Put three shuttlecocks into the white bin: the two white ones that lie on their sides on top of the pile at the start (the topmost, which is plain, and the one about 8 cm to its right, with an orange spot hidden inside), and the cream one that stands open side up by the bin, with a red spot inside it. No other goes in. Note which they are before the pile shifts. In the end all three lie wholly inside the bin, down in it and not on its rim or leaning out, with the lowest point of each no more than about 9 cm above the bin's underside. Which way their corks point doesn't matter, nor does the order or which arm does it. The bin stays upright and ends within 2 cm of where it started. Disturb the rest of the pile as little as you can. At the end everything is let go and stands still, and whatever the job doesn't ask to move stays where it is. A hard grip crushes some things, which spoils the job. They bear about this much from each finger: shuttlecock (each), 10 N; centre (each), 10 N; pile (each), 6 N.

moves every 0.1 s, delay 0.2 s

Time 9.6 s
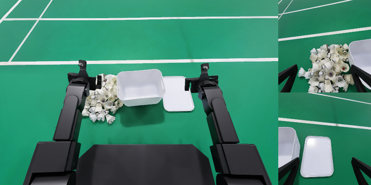C559 R572628352510554583598482499099e577602234 L431625353489553584598518502099e428602235

B518491500
B518491500
B518491500
B518491500
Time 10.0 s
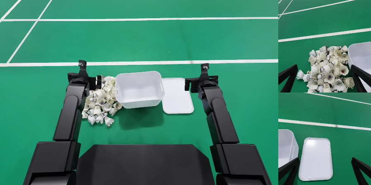C560 R575632346512554583598482498099e578606228 L434629350490553584598518500099e428606232

B519491500
B519491500
B519491500
B519492500
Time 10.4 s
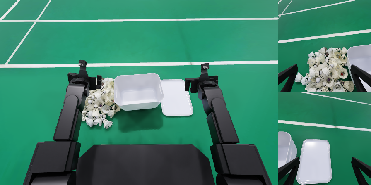C560 R575635346511554583598482499099e580609229 L434632348489553584598518502099e430609230

B518492500
B518492500
B518491500
B518491500
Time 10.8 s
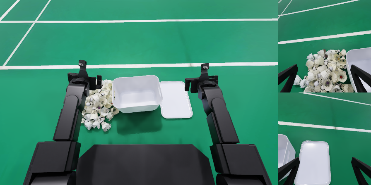C560 R573633346511554583598482499099e577607229 L432630349489553584598518501099e428607231

B518491500
B519491500
B519492500
B519492500
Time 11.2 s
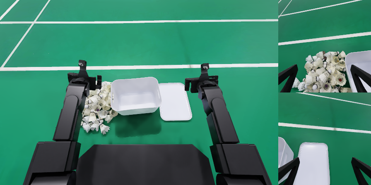C560 R574632351511554583598482499099e579607233 L433630353489553584598518501099e429607235

B519492500
B518491500
B518491500
B518491500
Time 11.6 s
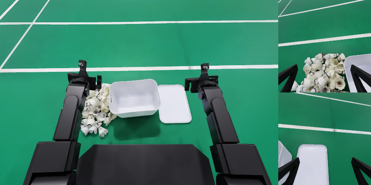C560 R576632349511554583598482498099e580607232 L435630352490553584598518501099e430607234

B518491500
B518491500
B518491500
B519492500
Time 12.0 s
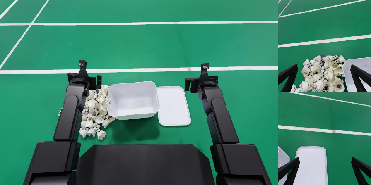C560 R578638346511554583598482499099e582612229 L437635348489553584598518502099e433612231

B519492500
B519492500
B519491500
B518491500
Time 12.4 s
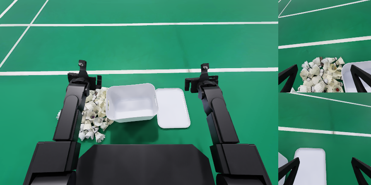C560 R574632352511554583598482499099e578606235 L433629354489553584598518502099e429606237

B518491500
B518491500
B518491500
B518491500
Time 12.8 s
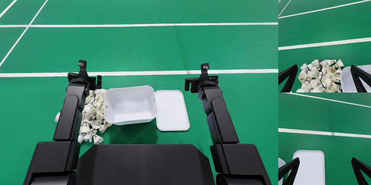C560 R576633349511554583598482498099e579607232 L435630352490553584598518501099e430607234

B519492500
B519492500
B519492500
B519491500
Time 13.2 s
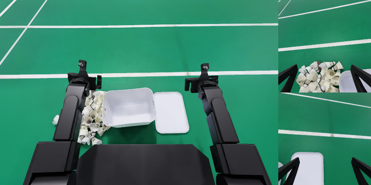C560 R580632345510554584598482500099e585607227 L439630346488553584598518502099e436607228

B518491500
B518491500
B514493500
B509496500
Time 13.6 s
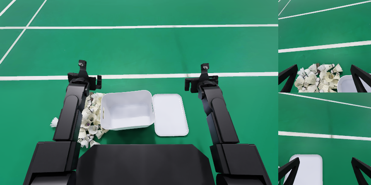C559 R578628350510554584598482500099e583603233 L437626351488553584598518503099e434603233

B505498500
hold
hold
hold
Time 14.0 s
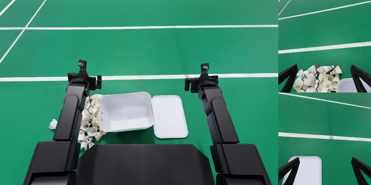C560 R576632349510554583598482499099e581606232 L435629351489553584598518502099e432606233

L497503500497503501464
L494506499494505503464
L486510499491508505478
L484514500489511506500
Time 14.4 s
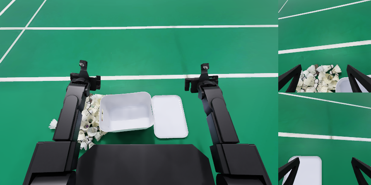C560 R576632349510554583598482499099e581606232 L436630350490555583598518499075e430606233

L481515501488512508500
L481516500487512508500
L481516500487512507500
L480517500486512507500
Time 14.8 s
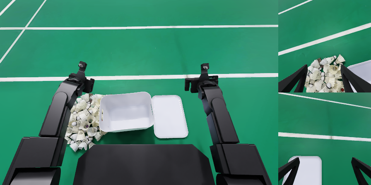C560 R576632349510554583598482499099e581606232 L431636349498568574595525479062e420601236

L479518500486512507500
L478519500487512507500
L477521498486512507500
L476521497486512507500
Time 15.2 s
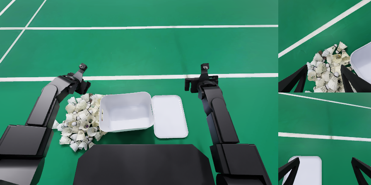C560 R576632349510554583598482499099e581606232 L425643348504580559586528456062e410595243

L474521498486512506500
L472522497486512507500
L469524496485511507500
L469525495485511507500
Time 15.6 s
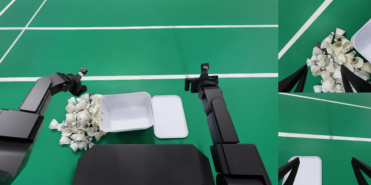C560 R576632349510554583598482499099e581606232 L417652346508591540570523433062e403585255

L468525495486510507500
L469524493487509505500
L472521492488507505500
L476519492490505504500
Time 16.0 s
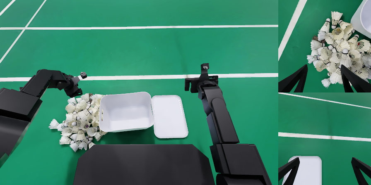C560 R576632349510554583598482499099e581606232 L408661345507597523554516417062e403576270

L488516494492504502500
L490512494493502503500
L490508495495501503500
L490505495496500502500e520489524
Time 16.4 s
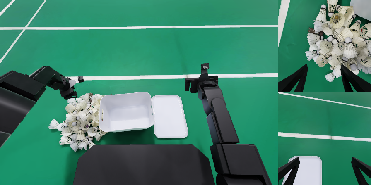C560 R576632349510554583598482499099e581607232 L402667344506599513547509412062e408567284

L492504496496500502500e509497512
L492504498497501502500
R499499501 L494506499
L495506502499501501500
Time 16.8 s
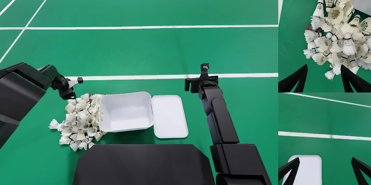C560 R576632349510555583598482499099e581607232 L400668342504600509545506411062e414564291

L495505502
R500498502 L493503503500502501500
L492503502
R501498500 L490503499498500502500e494507499
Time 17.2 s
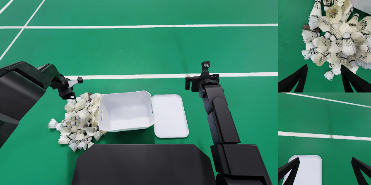C559 R577628350510555583598482500099e583605234 L401665343505600508544505411062e415562292

R501497501 L495504502498501501500e493509497
R502498501 L496505505
R503500502 L495506505501502500500
R504501502 L495505505500502501500
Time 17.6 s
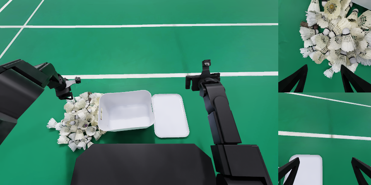C560 R573627348510556582598483499099e579607231 L396665340504600504543502410062e411562291

R505500502 L495504506
R505499503 L495504506501502501500
R503499503 L493504504500503501500
R501499502 L492503503
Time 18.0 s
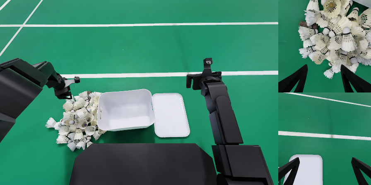C560 R576623347511555583598483499099e581606231 L397662341504600504542501409062e412560292

R501497502 L492500505
R502499502 L495501506e509500510
R503498502 L496499504499501501500e508499510
R502497501 L492501499497503504500
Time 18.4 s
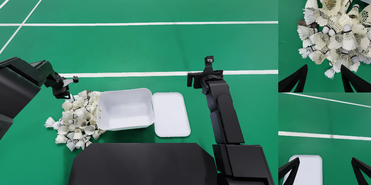C560 R575624346511555583598483498099e579609229 L395664340505600504540501408062e410563291

R502496502 L497502504
R502498502 L499505502
R502498502 L498502502499501500500
R502497502 L495503499
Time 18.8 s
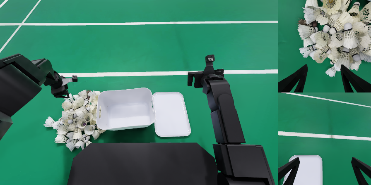C560 R577620348510555583598483500099e584606232 L396660340504600503539501408062e415558293

R502496503 L496502504
R503500502 L496505502
R503500500 L495503499
R503498501 L497503502
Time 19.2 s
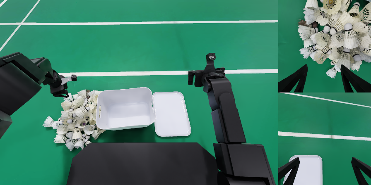C559 R577616349510555583598483499099e584604233 L396657342504600502538500407062e416555296

R502497501 L496501502499501501500
R502497501 L496501503
R502496502 L496502503
R502498501 L494502501499501501500
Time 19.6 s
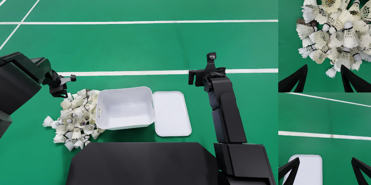C559 R578615349510555583598483499099e584604234 L396656342505600501537499407062e416555296

R501498501 L495502502
L494503503500502501500
R500502499 L493503501e493508498
L493504502499502501500e492509498
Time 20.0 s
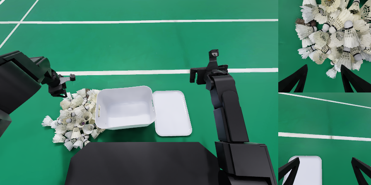C560 R579614347510555583598483499099e586606232 L396657339505600500536498407062e417556293

R500502501 L494504503
R500504501 L496505505
R500506500 L496506504500502501500
R500504499 L494505502500503501500
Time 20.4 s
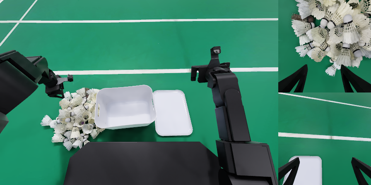C560 R576607352510554583598483499099e584602237 L391653341504600497536496407062e412552297

R500502500 L490507498501505502500
R501503500 L487508491500506503500
L491509484500506502500
L495510480500505502500
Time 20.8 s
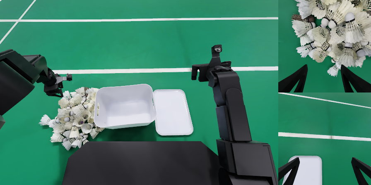C560 R572612347511554583598483498099e579609233 L385659338502600498531497405062e405559291

L502506483503506501500
L506503485504506501500e470520456
L508502479505508502500e471522449
L509502478506506502500
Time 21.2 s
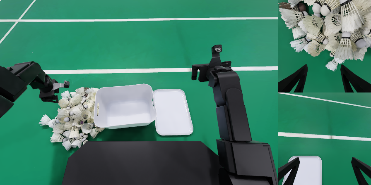C560 R573612347511554583598483499099e579609233 L381661329495600498525499403062e392565276

L506499485505506501500
L505497489505505501500
L504497489505504502500
L503501483503504501500
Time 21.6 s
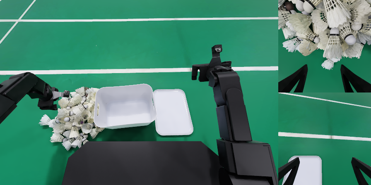C560 R573612347511554583598483499099e579609233 L382662321491600503519504402062e385570262

L502502485502503501500
L502499491502502501500
L502499493502502501500
L501500492
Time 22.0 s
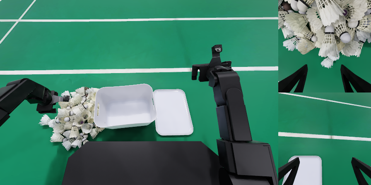C560 R573612347511554583598483499099e579609233 L382662317488599507514509401062e382570255

L501500491502502500500
L500500491502502501500
L500500492
L501500496
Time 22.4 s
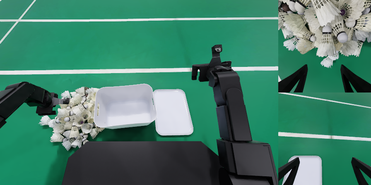C560 R573612347511554583598483499099e579609233 L382662314487599510512511401062e380571251

hold
hold
hold
hold
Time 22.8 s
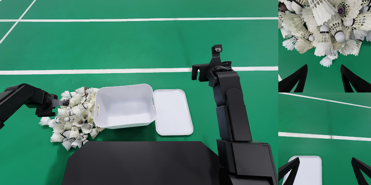C560 R573612347511554583598483499099e579609233 L383662313486599510511511401062e379571250

hold
hold
hold
hold
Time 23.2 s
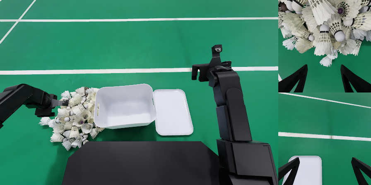C560 R573612347511554583598483499099e579609233 L383661313486599510511512401062e380571250

L498511501
L497521502
L493533500
L495540501498498501500
L497527504
L495519502
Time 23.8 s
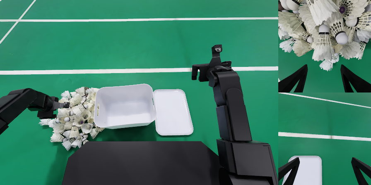C560 R573612347511554583598483499099e579609233 L381671313488599512511514402062e382573252

L493516505
L495517505
L499517504
L498515503
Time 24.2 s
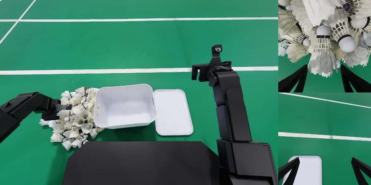C560 R573612347511554583598483499099e579609233 L380678314488599512513513402062e386576256

L496514504
L497508504
L499503504
L500500504500500501495
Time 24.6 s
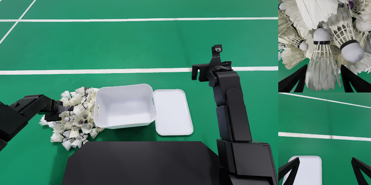C560 R573612347511554583598483499099e579609233 L379682314488599511513513402062e389577260

L499500504500500501495
L500501504500501501495
L500500504500500501495
L500500504500500501495
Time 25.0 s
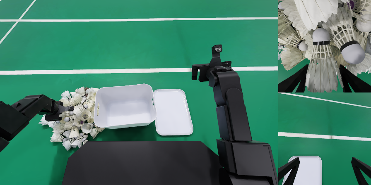C560 R573612347511554583598483499099e579609233 L379683314488599511513513402056e390577260

L501501504500501500495
L501502502500501500495
L500502500500500500495
L500501499500500500495
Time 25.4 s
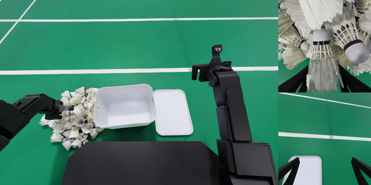C560 R573612347511554583598483499099e579609233 L379682315487599511512513402048e390577261

hold
L496496499
L491491498
L488483497500500500508
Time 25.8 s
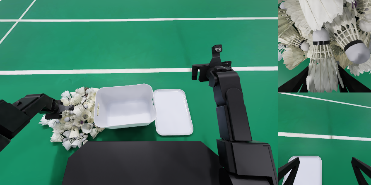C560 R573612347511554583598483499099e579609233 L379682315487599511512513402046e389576261

L487476498
L495465501
L502458498
L507450501
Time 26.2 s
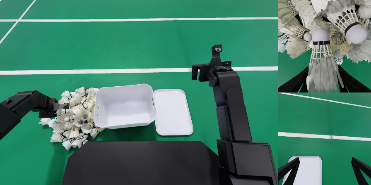C560 R573612347511554583598483499099e579609233 L375673314486599509514511402046e384572257

L511445504503502499500
L523451506503502499500
L530459505503502499500
L529473504502503498500
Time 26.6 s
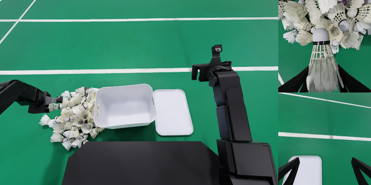C560 R573612347511554583598483499099e579609233 L377656314485598509515511402046e378567250

L523482502502503499500
L514492500
L510500498
L505503497
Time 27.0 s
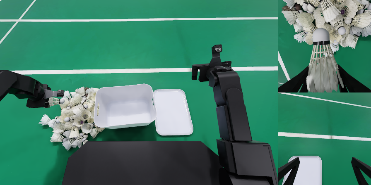C560 R573612347511554583598483499099e579609233 L385644316485598511513514402046e376567246

L504503496
L504502497
L504502496
L503502498
L503502499
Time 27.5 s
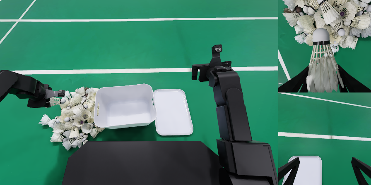C560 R573612347511554583598483499099e579609233 L385644316485598511513513402046e376568246

hold
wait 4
L512501502
L524501503501500499500
L536502505502501497500
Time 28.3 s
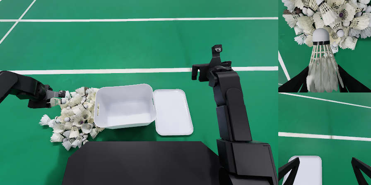C560 R573612347511554583598483499099e579609233 L387644315485598511513513402046e377569245

L537502504
L537501506502501499500
L525501505e506507505
L525502503e505506505
